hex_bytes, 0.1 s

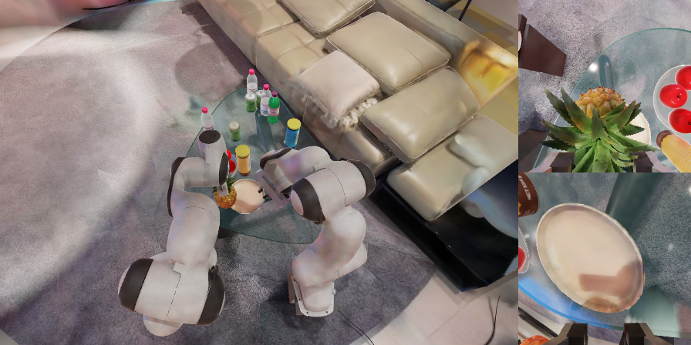R 14 1145 555, -63 77 -11, 63 43 -65, 24. L -158 958 531, 0 100 0, -23 0 97, 35. Camera 1268, 0 86 51, 100 0 0

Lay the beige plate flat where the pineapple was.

82583F8217C2892765ABC800800800800800800AE0
